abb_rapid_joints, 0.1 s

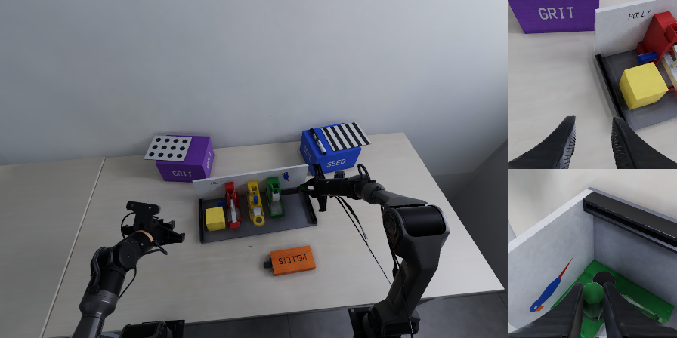R joints 1 111 -61 77 36 13, 436 -174 89, 48 57 -67, -79 -6 -61, 16. L joints 2 55 -35 -20 33 28, 266 271 205, 69 -15 -71, -21 -98 0, 29. Camera -77 17 874, 62 -1 -79, -6 -100 -3
T_ROB_R: MoveAbsJ [0.7,111.2,-61.3,76.8,35.9,13.1], vmax, fine, tool0;
T_ROB_R: g_MoveTo 15.7;
T_ROB_L: MoveAbsJ [2.1,55.1,-34.8,-20.3,33.0,28.4], vmax, fine, tool0;
T_ROB_L: g_MoveTo 29.2;

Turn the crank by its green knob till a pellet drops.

T_ROB_R: MoveAbsJ [1.0,110.5,-57.3,80.9,35.1,7.6], vmax, fine, tool0;
T_ROB_R: g_MoveTo 10.5;
T_ROB_L: g_MoveTo 30.2;
